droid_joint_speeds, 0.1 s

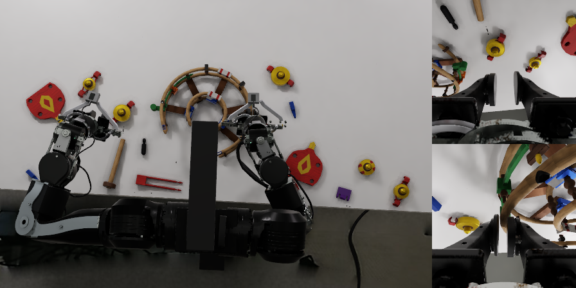R joints 9 11 -27 99 14 -22 -65, 331 -92 74, 60 3 -80, -2 100 3, 10. L joints 3 -62 5 104 -60 -2 60, 273 314 148, 45 -9 -89, 21 98 1, 25. Camera 10 -17 1560, 15 1 -99, 7 -100 0

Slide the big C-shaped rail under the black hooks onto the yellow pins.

[-0.06, 0.00, -0.02, 0.08, -0.05, -0.09, -0.01, 1.00, 0.00, 0.00, 0.00, 0.00, 0.00, 0.00, 0.00, 0.69]
